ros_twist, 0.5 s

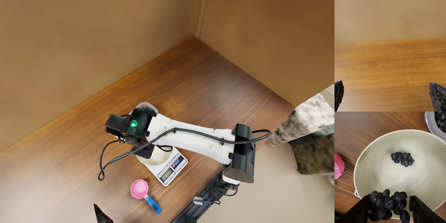R 295 -59 165, 3 1 -100, 51 -86 0, 40. L 244 240 167, 99 -7 -11, -8 -100 -5, 96. Camera 144 -32 766, 33 -28 -90, -64 -77 0

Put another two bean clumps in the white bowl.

right_twist: {linear: {x: 0.007, y: -0.011, z: -0.093}, angular: {x: -0.02, y: 0.04, z: -0.04}}
right_gripper: {position: 0.039}
left_twist: {linear: {x: 0.000, y: 0.000, z: 0.000}, angular: {x: 0.00, y: 0.00, z: 0.00}}
left_gripper: {position: 0.096}
